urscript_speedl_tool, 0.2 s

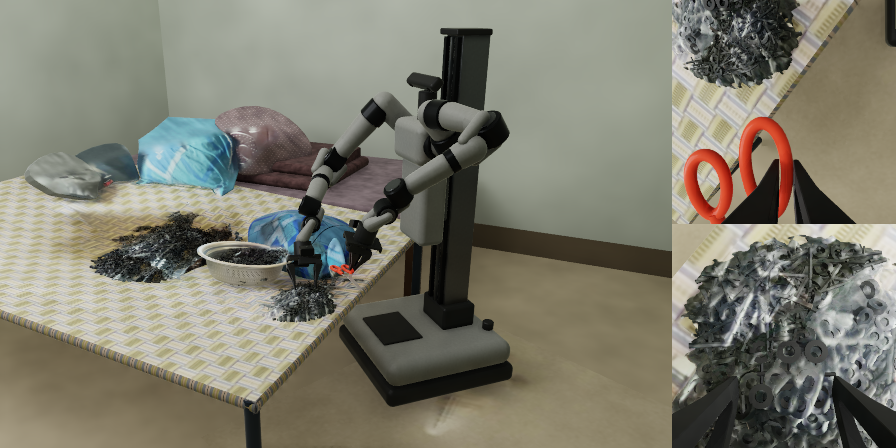R -94 795 1631, 8 83 -56, -98 -3 -18, 60. L 46 676 1502, -31 95 10, 94 29 18, 8. Camera 850, 0 34 94, 100 0 0

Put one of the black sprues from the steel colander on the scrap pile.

speedl(in_tool([0.040, -0.008, -0.119, 0.02, 0.00, 0.00]), a=5) # right
rq_move(84) # right
speedl(in_tool([0.000, 0.000, 0.000, 0.00, 0.00, 0.00]), a=5) # left
rq_move(255) # left
